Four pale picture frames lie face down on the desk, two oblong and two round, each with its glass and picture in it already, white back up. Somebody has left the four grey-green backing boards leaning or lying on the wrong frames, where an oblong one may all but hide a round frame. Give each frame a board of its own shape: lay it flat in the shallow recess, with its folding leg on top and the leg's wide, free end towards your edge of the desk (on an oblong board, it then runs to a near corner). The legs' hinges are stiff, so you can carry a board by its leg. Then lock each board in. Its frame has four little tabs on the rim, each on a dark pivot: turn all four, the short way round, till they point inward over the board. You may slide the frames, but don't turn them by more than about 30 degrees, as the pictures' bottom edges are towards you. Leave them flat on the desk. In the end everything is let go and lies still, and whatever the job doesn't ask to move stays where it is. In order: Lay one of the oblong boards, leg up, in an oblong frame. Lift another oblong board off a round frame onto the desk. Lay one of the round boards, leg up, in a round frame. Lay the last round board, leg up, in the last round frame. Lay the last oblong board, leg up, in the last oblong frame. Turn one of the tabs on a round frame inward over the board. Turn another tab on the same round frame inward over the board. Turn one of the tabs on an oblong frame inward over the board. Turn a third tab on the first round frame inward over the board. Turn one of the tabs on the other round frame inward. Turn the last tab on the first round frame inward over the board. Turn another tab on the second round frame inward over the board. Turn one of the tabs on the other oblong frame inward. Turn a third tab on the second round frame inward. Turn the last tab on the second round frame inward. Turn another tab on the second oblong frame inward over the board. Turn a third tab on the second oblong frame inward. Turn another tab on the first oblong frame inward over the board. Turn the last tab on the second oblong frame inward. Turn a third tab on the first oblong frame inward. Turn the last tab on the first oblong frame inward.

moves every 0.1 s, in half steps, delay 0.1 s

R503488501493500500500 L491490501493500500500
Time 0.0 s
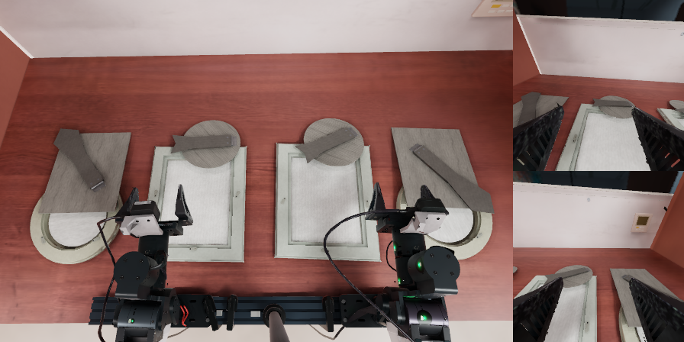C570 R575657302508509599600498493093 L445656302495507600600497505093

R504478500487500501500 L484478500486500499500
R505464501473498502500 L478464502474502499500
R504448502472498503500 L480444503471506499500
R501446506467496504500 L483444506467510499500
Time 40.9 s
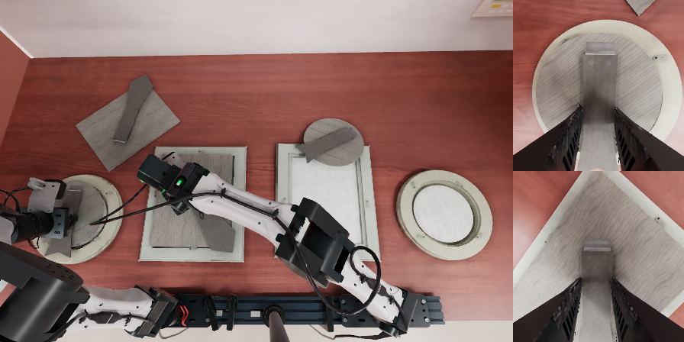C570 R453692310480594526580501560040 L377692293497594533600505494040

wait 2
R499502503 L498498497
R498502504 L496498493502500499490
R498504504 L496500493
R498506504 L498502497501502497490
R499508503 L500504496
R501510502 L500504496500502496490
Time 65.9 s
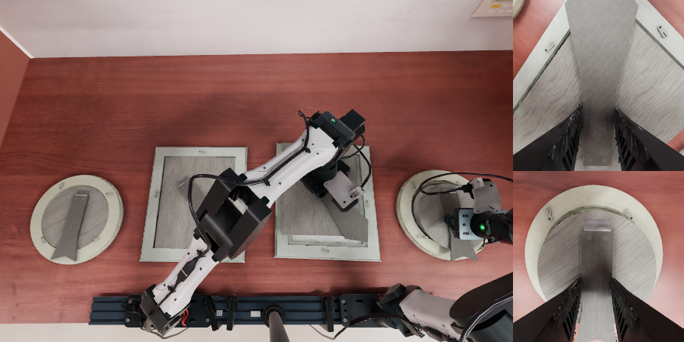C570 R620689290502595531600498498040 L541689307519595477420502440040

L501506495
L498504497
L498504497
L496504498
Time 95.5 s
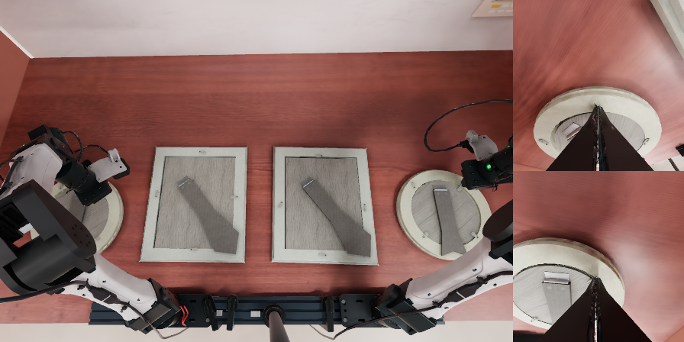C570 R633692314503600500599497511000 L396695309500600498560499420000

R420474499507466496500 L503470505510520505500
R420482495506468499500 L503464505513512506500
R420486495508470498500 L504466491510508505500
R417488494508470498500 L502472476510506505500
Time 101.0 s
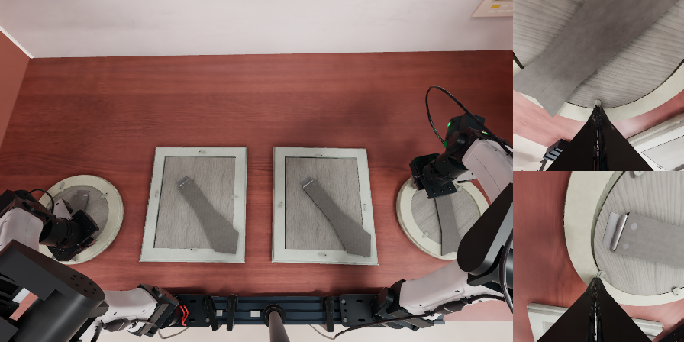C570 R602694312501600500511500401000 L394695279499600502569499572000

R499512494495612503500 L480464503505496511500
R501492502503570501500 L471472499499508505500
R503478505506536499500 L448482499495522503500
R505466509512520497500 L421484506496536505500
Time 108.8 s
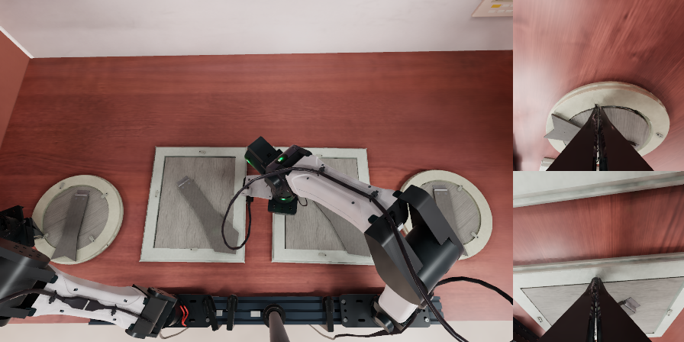C570 R514695304503600501514498599000 L359693283499600502461498592000

R507462481510488513500 L507464589505494509500
R515472475506486510500 L508476591504494507500
R526482458507482508500 L512492586502492503500
R536488443507480508500 L514502585501490502500
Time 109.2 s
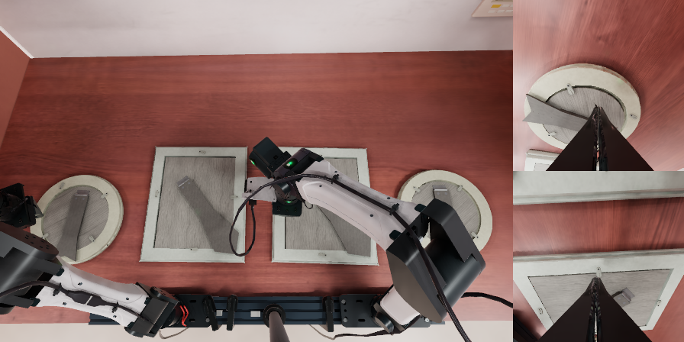C570 R515690302499600506508494600000 L360688296495600504462494592000

R542490435507478508500 L514500585500490500500
R544490434507476508500 L513498579501492502500
R549494430507476508500 L511500573501492502500
R546498433507476508500 L511502564500492500500
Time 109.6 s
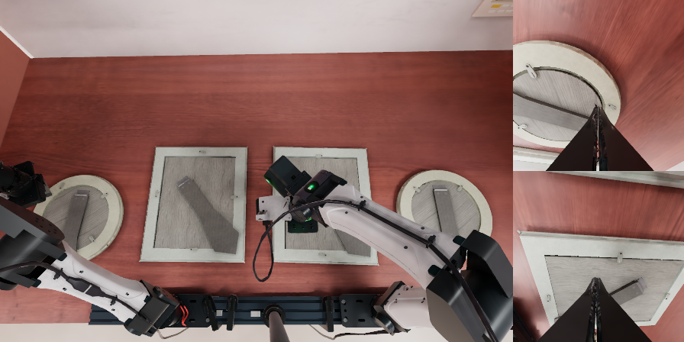C570 R522689292497600508497491600000 L362688309496600505461494592000

R546498433507476508500 L507506542500492500500
R541500437505476509500 L506506522500494500500
R537502442504480507500 L505506509498494501500
R529504452501482506500 L504504507
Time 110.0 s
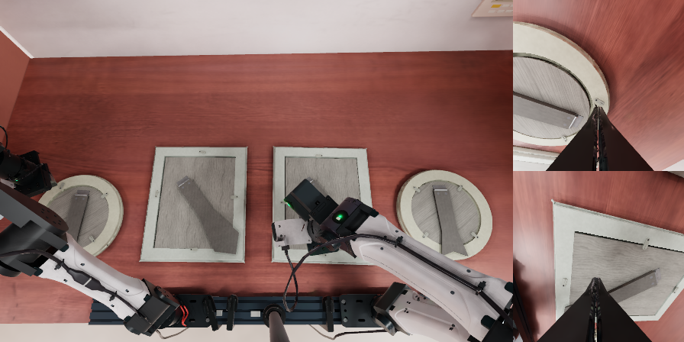C570 R530687282493599512486487598000 L363689315496600505459494591000

R527508456500486504500 L504504507
R524510459498488504500 L504504507
R521510461497490502500 L504502507
R517512466497492502500 L505502509
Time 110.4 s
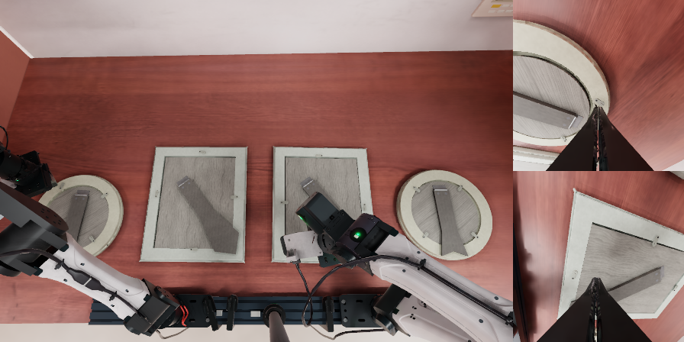C570 R533687278490598514479484596000 L363690315497600504458495591000

R515512467495494503500 L505500509
R516512469495494503500 L504500507
R513510471495494503500
R512514474494496501500
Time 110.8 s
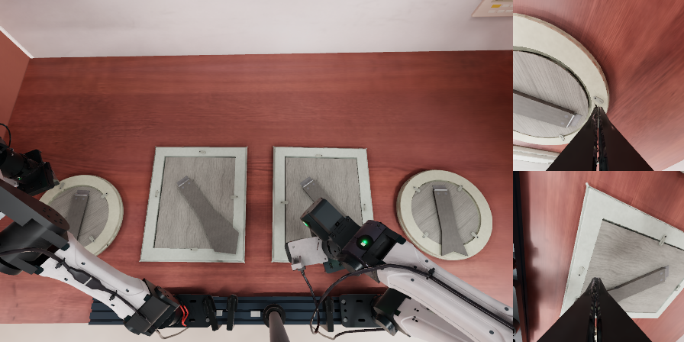C570 R535687275490598515476483596000 L364690316497600504458495591000

R510520475490498499500
R509518476490498499500
R508516479491500501500
R506516480493500500500
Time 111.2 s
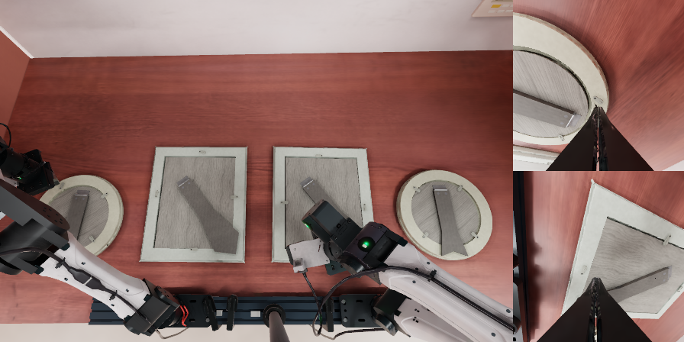C570 R536688274491599514475484595000 L364690316496600504457495590000

R505516481493500500500
R505516481493500500500
R507514481494500501500
R505510485494500501500
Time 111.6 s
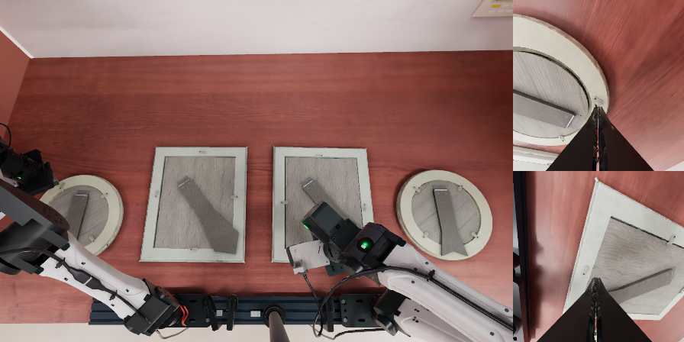C570 R536689273492599513474486595000 L364690316496600504457495590000

R499504491
R495500496
R498500497
hold
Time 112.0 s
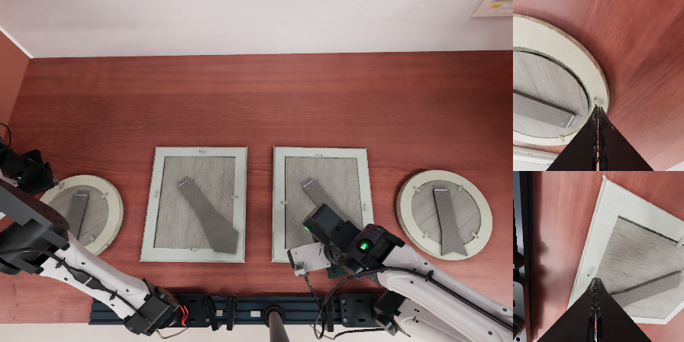C570 R537690272492599510473488596000 L364690316496600504457495590000

hold
hold
hold
R507514496493502492500 L501516497497500495500
R512530488486502485500 L500532496495500491500
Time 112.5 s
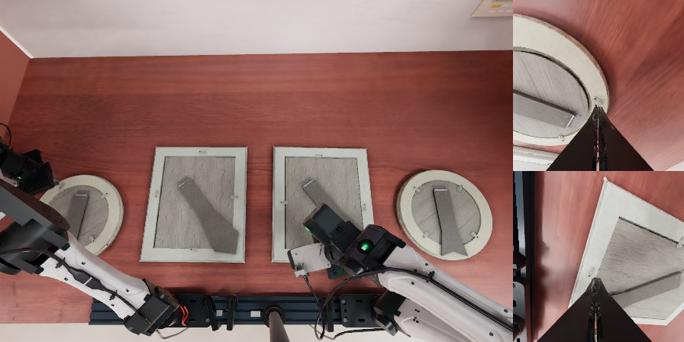C570 R537690272491599510473488596000 L364690316496600504457495590000

R517536485482502483500 L502536492493500492500
R515532486485500483500 L505532490495500491500
R515528486486500485500 L507536489493500492500
R515530486485500483500 L511548487491500489500
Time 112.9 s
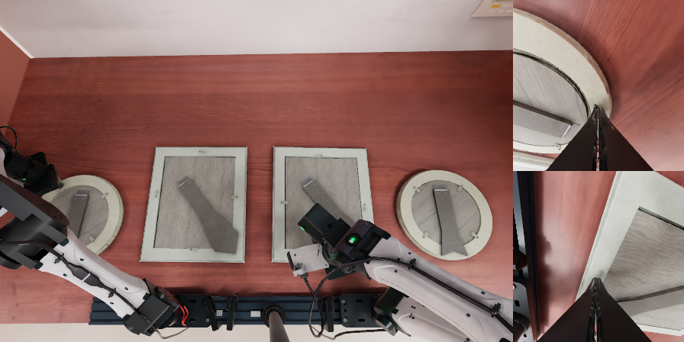C570 R539695269499600502473498596000 L364695316499600501457499590000

R511522491490544487500 L511542487492544491500
R511520491493588488500 L511542484492588491500
R513518490495622489500 L511542484494624490500
R513518490497640488500 L511542484494644490500
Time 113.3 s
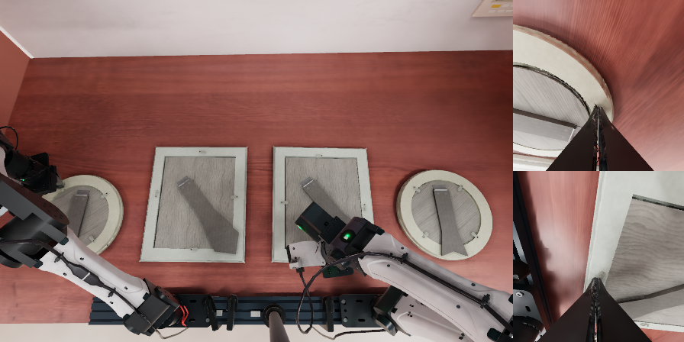C570 R539695269502600500495501600000 L364695316500600500478500598000

R513518490497648488500 L510542485494652490500
R514518489497654488500 L510542485494656490500
R514520489497656488500 L508542483493658492500
R515520486494656487500 L508542483495660491500
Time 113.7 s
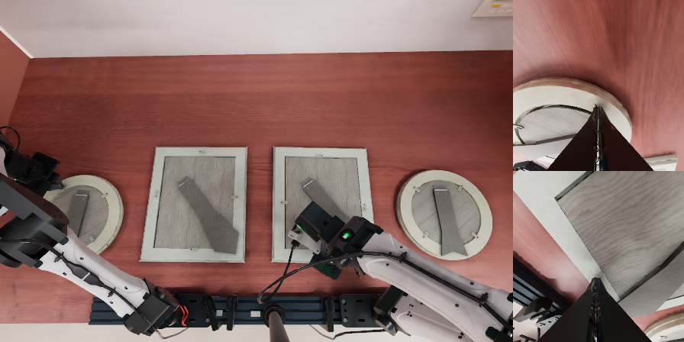C570 R539695269502600499561499579000 L365695315501600500548499588000

R508506493499614498500 L508542483495662491500
R498488501506570510500 L508542483495662491500
R492476507512536516500 L508542486495662491500
R483462518519518519500 L507542484495662491500
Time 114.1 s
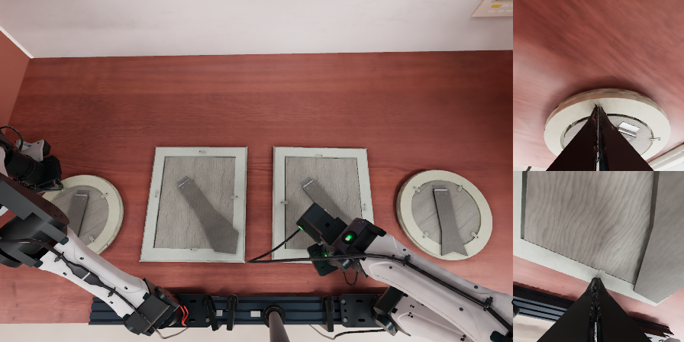C570 R539694269499600500593500537000 L365695315501600500595499530000

R503466531513500511500 L503514489497616499500
R525472541508488502500 L497488495502572503500
R543480558507474496500 L495480496503536505500
R545480573509460495500 L493470497507518508500
